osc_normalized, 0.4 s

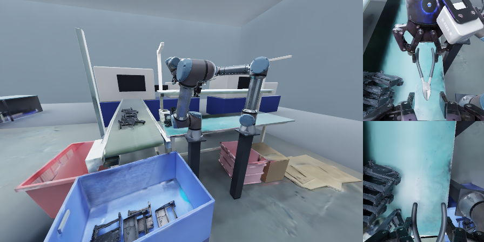R 271 183 353, -2 22 -98, -100 -9 0, 57. L 261 301 413, 3 -50 -86, -100 -8 1, 44. Camera -900 611 473, 93 -22 -30, -23 -97 0

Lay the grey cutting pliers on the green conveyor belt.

[0.000, 0.000, 0.000, 0.000, 0.000, 0.000, 0.62, 0.009, -0.115, -0.240, 0.015, -0.007, 0.026, -0.01]
